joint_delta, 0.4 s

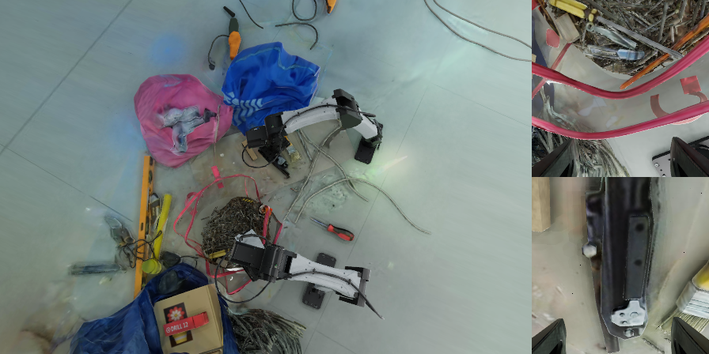R joints 34 126 109 -75 0 58, 348 -77 69, -3 -1 -100, -42 -91 2, 68. L joints 8 78 91 -92 -1 38, 235 344 244, 19 3 -98, -48 -87 -12, 62. Camera 195 372 1281, 11 -27 -96, -92 -39 0

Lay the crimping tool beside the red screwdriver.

R500490473522501500501 L500499500500501500501
